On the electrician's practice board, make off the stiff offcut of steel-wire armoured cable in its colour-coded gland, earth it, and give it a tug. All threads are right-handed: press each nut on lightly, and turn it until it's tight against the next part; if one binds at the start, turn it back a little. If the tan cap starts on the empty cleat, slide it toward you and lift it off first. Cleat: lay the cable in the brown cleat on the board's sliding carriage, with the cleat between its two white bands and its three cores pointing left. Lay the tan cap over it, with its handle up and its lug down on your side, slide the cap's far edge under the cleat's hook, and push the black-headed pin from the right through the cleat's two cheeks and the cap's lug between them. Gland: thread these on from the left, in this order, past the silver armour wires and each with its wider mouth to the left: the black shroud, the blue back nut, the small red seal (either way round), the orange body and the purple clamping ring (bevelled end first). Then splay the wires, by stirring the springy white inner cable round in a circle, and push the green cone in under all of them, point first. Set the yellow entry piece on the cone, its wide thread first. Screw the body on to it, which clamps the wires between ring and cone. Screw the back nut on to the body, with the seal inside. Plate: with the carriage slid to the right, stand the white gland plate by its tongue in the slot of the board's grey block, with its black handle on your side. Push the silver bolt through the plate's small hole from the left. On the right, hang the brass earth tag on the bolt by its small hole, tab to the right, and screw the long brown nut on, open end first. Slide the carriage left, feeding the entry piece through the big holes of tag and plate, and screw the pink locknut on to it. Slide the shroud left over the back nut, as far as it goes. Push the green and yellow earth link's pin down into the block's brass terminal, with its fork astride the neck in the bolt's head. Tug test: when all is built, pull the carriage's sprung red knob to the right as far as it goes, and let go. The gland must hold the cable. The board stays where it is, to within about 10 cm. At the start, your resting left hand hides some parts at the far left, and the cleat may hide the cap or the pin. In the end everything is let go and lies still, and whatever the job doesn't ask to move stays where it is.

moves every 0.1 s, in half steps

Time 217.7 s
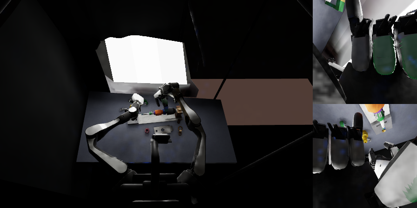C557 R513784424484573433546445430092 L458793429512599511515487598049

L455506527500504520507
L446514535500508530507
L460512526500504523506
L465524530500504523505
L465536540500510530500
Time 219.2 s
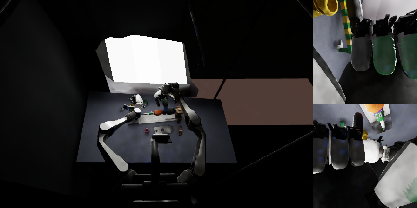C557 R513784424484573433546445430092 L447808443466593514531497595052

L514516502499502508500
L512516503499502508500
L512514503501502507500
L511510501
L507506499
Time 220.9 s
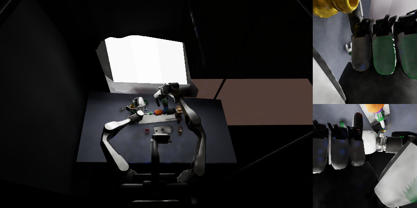C557 R513784424484573433546445430092 L450815443460590515534499594052

L502516499
L502516499
L502518499
L500512500
L501506502500502500460
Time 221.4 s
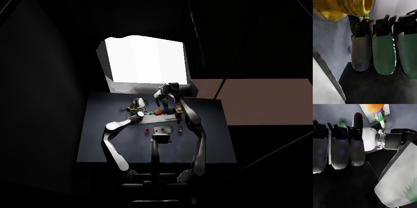C557 R513784424484573433546445430092 L450818443460590515534500594053

L501502502500502500460
L500500500500502500460
L502500499499500498463
L500500500499500498463
L500500500500500500463
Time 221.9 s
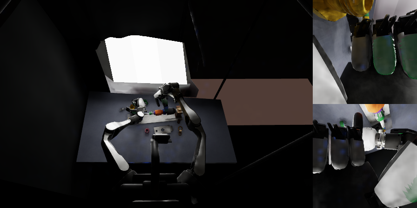C557 R513784424484573433546445430092 L450819444460590516535500594041

hold
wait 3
L500486500502496483490
L500472497505490468490
L498462494505490461490
L492454493507490464490
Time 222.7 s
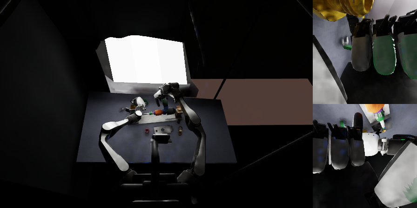C557 R513784424484573433546445430092 L452817442477596515530492595041

L485452491507490464490
L485454487507490464490
L485458481509492463490
L487462477509492463490
L486468473506494465490
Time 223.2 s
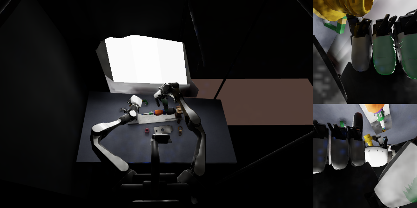C557 R513784424484573433546445430092 L454808438514597520516478596041

L488472471505494464490
L488478469505496464490
L489482466506496465490
L487486464506498465490
L490490465504498466490
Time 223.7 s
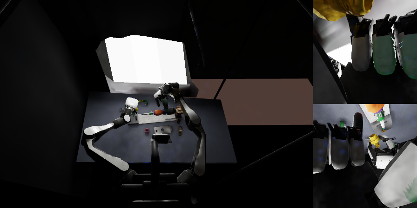C557 R513784424484573433546445430092 L456803430548584524504471596041

L489494463504500469490
L493496465504500466490
L496500465503500468490
L497502467503500468490
L494502479501500482490
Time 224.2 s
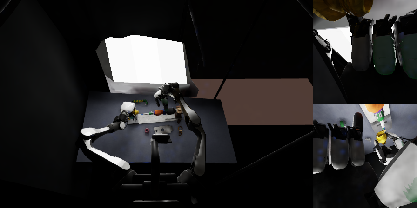C557 R513784424484573433546445430092 L459802423572564525494470595041

L495506484502502486490
L505504484501502479490
L505504484501502482490
L501508489500500490490
L504506495500502490490
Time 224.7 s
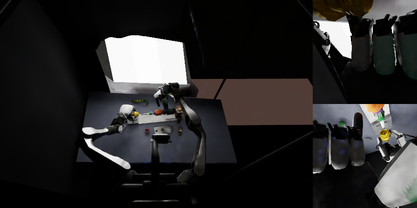C557 R513784424484573433546445430092 L460804418582552523491472596041

L509504495499502486490
L510506497501502484490
L512508496501502484490
L512508496500502487490
L506506498501502494490
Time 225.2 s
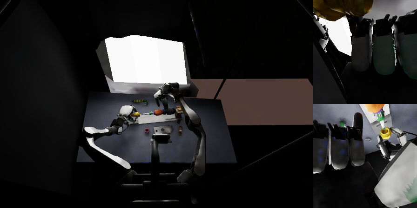C557 R513784424484573433546445430092 L462804417589541522488474596041

hold
hold
hold
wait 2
L514502502500498497490
L528502504500494497490
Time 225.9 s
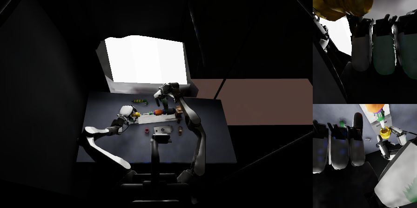C557 R513784424484573433546445430092 L463805418588541523487473596041

L532502503
L536498500
L527498499
L521498501
L518498501
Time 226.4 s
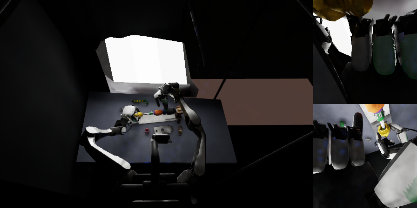C557 R513784424484573433546445430092 L468805418588541524486473595041

L518498501
L518496501
L518498501
L520498500
L520498500
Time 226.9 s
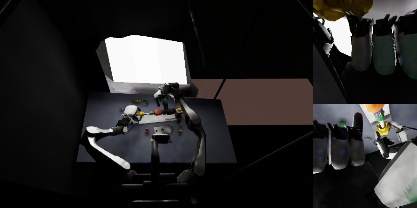C557 R513784424484573433546445430092 L471805419588541524486473595041

L521498501
L521498501
L521498501
L521498501
L520496500
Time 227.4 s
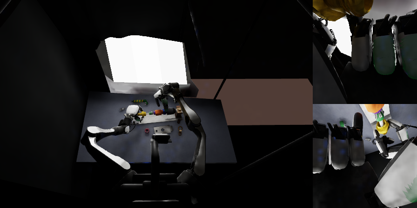C557 R513784424484573433546445430092 L475805420588541524486473595041

L520498500
L518498501
L521498501
L516498501
L510498500
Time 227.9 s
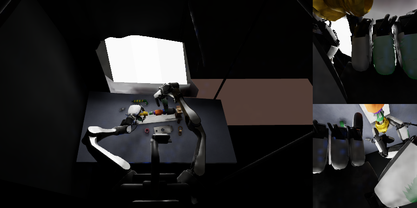C557 R513784424484573433546445430092 L478804420588540524486473595041

L504498499
hold
hold
hold
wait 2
L506498501
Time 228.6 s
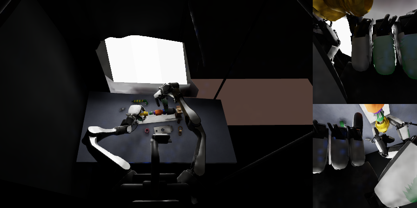C557 R513784424484573433546445430092 L478804420588540524486474595041

L511498504
L515498503
L516498501
L514498502
L511498501
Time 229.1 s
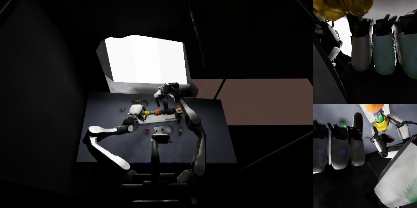C557 R513784424484573433546445430092 L481804420588540524486474595041

L514498502
L514500502
L517500502
L517500502
L517498502
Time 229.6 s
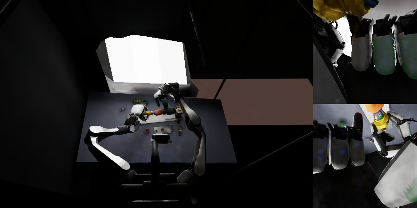C557 R513784424484573433546445430092 L484804420588540524486474596041

L514500502
L512500503
L511500501
L510498500
L507498499
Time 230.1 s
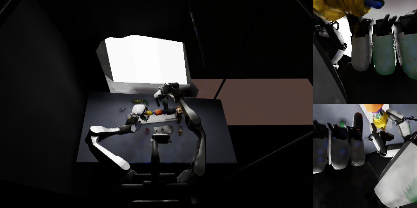C557 R513784424484573433546445430093 L485804421588541524486474595041

L506500501
L506500501
L507500499
L506498498
L504498499
L504500499
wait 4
R502490499516504505500 L502500499489502499490
R500480497530508509500 L502500499478502497490
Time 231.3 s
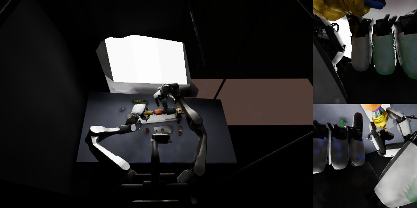C557 R512784424483574434544446428093 L486804421588541524485476596041

R505476491540504512493 L502496499473502498490
R514482489544506511493 L500496500472502496490
R515502483544506511492 L502496499474502495490
R512516483544506511494 L500498500474502495490
R512528483540506509492 L500496500472502496490
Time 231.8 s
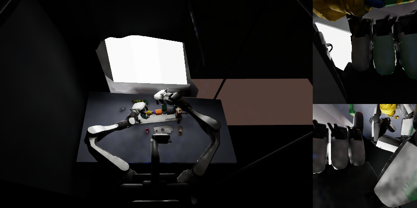C557 R510782421468589466541481411085 L486804421589543513486500599041

R512530486542504508494 L500498500471502495490
R510530490542504508491 L503496500472500494490
R507530489542502505494 L501498502472500494490
R508532491541502504492 L501496502472500494490
R505534491545504506494 L501496502472500494490
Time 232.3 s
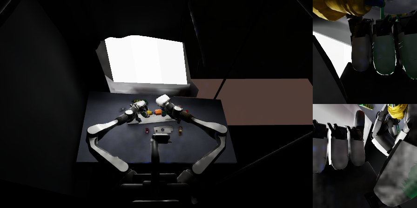C557 R511788420458591495535511407074 L486804421590543501487524596041

R502536493548506506492 L502496503473498491490
R499538493552506508494 L504494505473498491490
R496538495556506510495 L501496504473496491490
R492538496557506511500 L502496506471496492490
R490536497556506510500 L502498506472496494490
